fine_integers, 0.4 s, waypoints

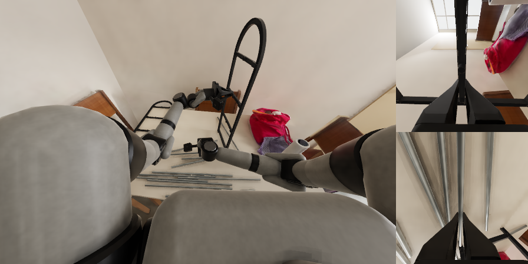R 443 28 34, 24 2 -97, 96 10 25, 8. L 588 -96 339, 15 -99 1, 0 -1 -100, 12. Base. Camera 68 61 599, 69 0 -72, 2 -100 2
44280,2782,3392,19806,22028,2721,802,58819,-9636,33862,-1614,21319,-21474,1161,0,0,0

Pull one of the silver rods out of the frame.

44594,3886,6939,19729,21971,2804,0,58848,-9640,33869,-1614,21325,-21468,0,0,0,-7
